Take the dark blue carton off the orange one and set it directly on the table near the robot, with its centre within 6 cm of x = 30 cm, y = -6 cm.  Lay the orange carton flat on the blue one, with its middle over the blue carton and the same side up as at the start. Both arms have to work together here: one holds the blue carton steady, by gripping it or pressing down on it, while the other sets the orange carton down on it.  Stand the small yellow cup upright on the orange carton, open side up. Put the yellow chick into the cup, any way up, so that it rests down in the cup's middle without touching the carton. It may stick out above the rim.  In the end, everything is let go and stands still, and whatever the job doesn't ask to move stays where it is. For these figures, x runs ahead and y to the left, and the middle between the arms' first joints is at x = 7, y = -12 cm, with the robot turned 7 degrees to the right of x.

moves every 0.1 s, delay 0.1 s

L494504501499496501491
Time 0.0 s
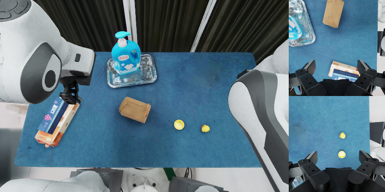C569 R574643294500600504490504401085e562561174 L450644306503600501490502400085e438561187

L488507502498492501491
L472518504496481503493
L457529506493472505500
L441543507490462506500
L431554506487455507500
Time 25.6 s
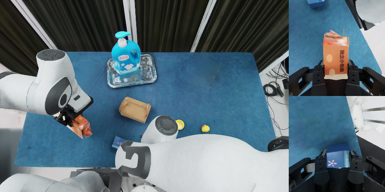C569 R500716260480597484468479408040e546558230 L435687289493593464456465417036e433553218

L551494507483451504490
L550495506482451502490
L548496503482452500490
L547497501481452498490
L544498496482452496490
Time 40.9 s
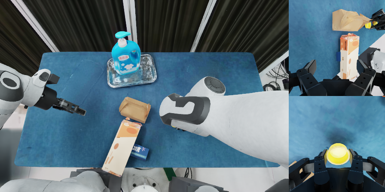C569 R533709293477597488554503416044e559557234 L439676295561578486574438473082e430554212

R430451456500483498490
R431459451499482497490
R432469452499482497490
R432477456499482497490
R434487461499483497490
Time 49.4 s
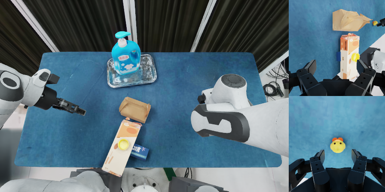C569 R572709287504597476597502523056e567555231 L439676295561578486574438473082e430554212

hold
hold
hold
R500502501
R500505501
R500511501
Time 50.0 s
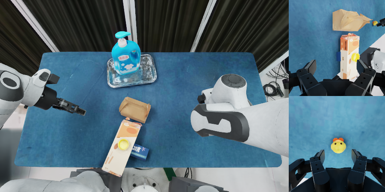C569 R572709287504597476597502523056e567556232 L439676295561578486574438473082e430554212

R501517501
R501518501
R501516501
R501511502499500499460
R501505503499500499460
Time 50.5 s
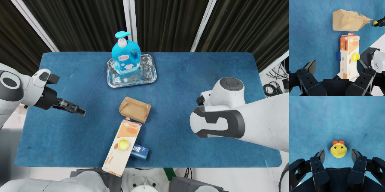C569 R571714286503597476597502523055e567557236 L439676295561578486574438473082e430554212

R501502505500500499460
R501500505500500499460
R501499505500500499464
R501499505500500499472
R501499505500500499472
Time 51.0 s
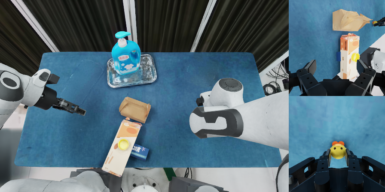C569 R571715286503597476597503523029e567557238 L439676295561578486574438473082e430554212

R501499505500500499472
R501499505
R501499505
R501500504
hold
R501496498
R501490496
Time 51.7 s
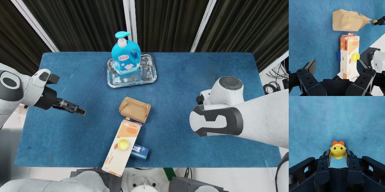C569 R572715288503597477597502523029e567557237 L439676295561578486574438473082e430554212

R494478497
R487466498499502499490
R469455501499504500490
R453448503499507500490
R433449502500510500490
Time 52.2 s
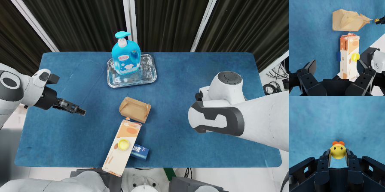C569 R566707291503597476598502521029e566556232 L439676295561578486574438473082e430554212

R420452500500512499490
R413459492499513499490
R412463486499513500490
R415468475498513500490
R419471466498514500490
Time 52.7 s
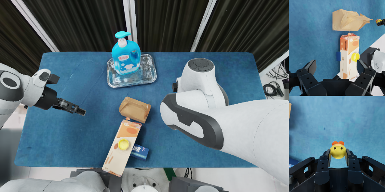C569 R534693291500597477600502508029e561554221 L439676295561578486574438473082e430554212

R423475456498515499490
R426477450499515499490
R426481448499516499490
R426484449499516499490
R427490457499516499490
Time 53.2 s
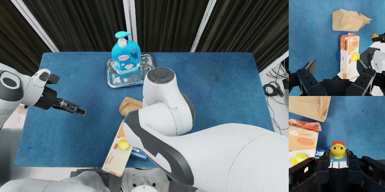C569 R503687276495597476600503492029e558553215 L439676295561578486574438473082e430554212

R427495465499516499490
R438504476499514500490
R448512484498512500490
R467517491498508500490
R480519495498506500490
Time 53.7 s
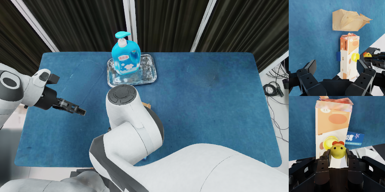C569 R481687266493597478598502479029e554554215 L439676295561578486574438473082e430554212

R491514497498504500490
R496509498499503499490
R498504497499503499490
R499501498
R499500498
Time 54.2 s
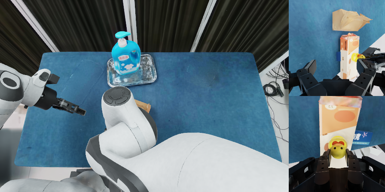C569 R479691266492597476597502477029e551555221 L439676295561578486574438473082e430554212

R500500498
R500500497
R501500497
R501501497
R501501497
R501501497
R501501497
R501501497
R501502496
R501504496
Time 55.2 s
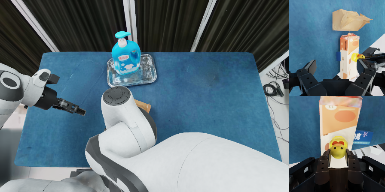C569 R478691266492597476597502475029e551555221 L439676295561578486574438473082e430554212

R501508496
R501512497
R502512498
R503512498
R503509499
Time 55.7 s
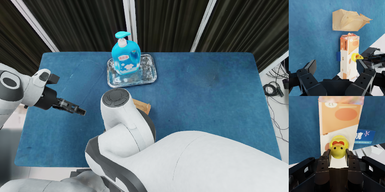C569 R477693265492597475597502475029e550555223 L439676295561578486574438473082e430554212

R504506499
R504504499
R504503499
R504502500502499500527
R504502500502499500527
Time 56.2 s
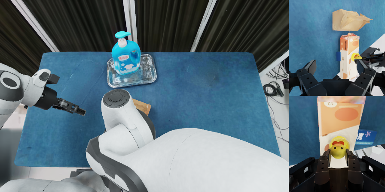C569 R477694265492597475597502474029e549556224 L439676295561578486574438473082e430554212

R504502499502499500527
R504502499501499500519
R505502499501499500511
R505502499
R505502499
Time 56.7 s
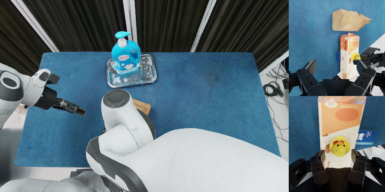C569 R477694266492597475597502474055e549556224 L439676295561578486574438473082e430554212

R505502499
R505502499
R504502499
R503500499
R502499500
R501498501
